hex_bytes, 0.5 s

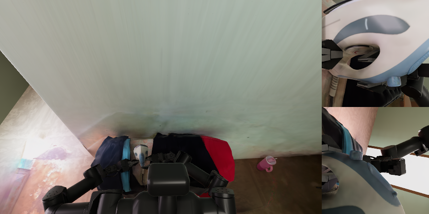R -116 1078 377, -97 17 -20, -23 -21 95, 37. L -166 1118 407, 82 39 42, 33 27 -90, 0. Camera 1183, 1 77 64, 100 -1 0

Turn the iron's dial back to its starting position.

81A7BB841800800800FFF8737FE886820767792FFF
